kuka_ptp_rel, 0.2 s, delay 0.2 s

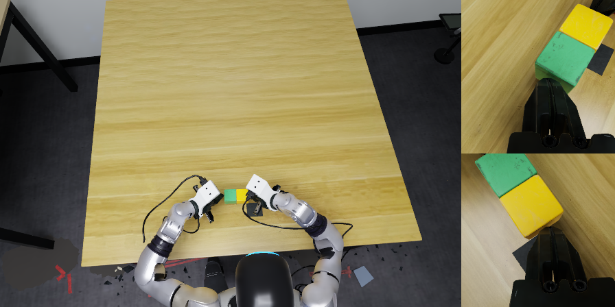R joints -69 -34 28 -9 52 80 11, 329 -1 92, 37 56 -74, 84 -53 2, 0. L joints -46 64 -21 -11 -50 44 -35, 328 101 94, 45 -67 -60, -84 -54 -2, 0. Camera 58 60 1086, 39 1 -92, -2 -100 -1

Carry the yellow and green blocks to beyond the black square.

R: PTP_REL {A1 0.09, A2 -0.12, A3 0.15, A4 -0.02, A5 -0.12, A6 -0.23, A7 0.16}
L: PTP_REL {A1 -0.03, A2 -0.10, A3 0.05, A4 0.00, A5 -0.05, A6 0.17, A7 0.09}
